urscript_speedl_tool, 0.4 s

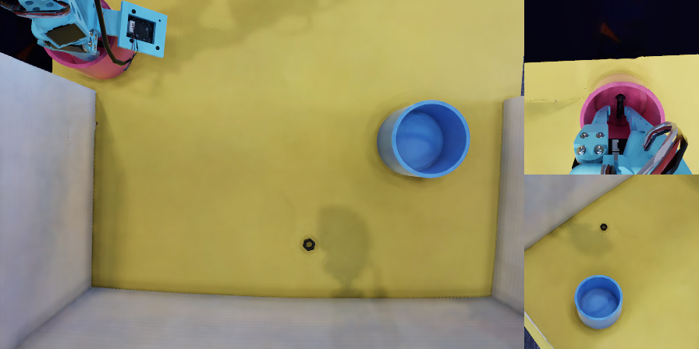R -192 418 123, -12 99 -3, 10 4 99, 17. Camera 446, -1 100 -4, 100 1 0

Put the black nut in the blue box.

speedl(in_tool([0.003, -0.001, -0.020, -0.02, -0.03, 0.00]), a=5)
rq_move(219)
